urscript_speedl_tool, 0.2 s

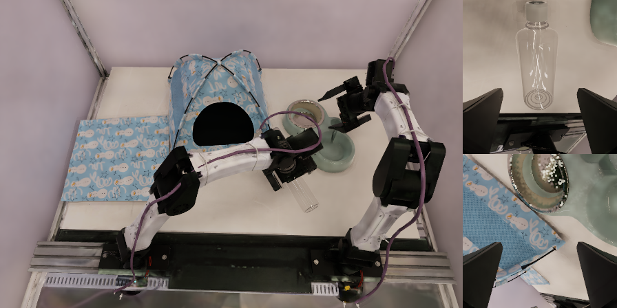R 304 785 608, -26 82 51, 40 58 -71, 88. L 179 845 409, 22 91 36, 86 -36 38, 87. Camera 945, -1 87 50, 100 1 0

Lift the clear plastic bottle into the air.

speedl(in_tool([0.000, 0.000, 0.000, 0.00, 0.00, 0.00]), a=5) # right
rq_move(0) # right
speedl(in_tool([-0.024, 0.004, 0.122, 0.16, -0.01, -0.02]), a=5) # left
rq_move(19) # left
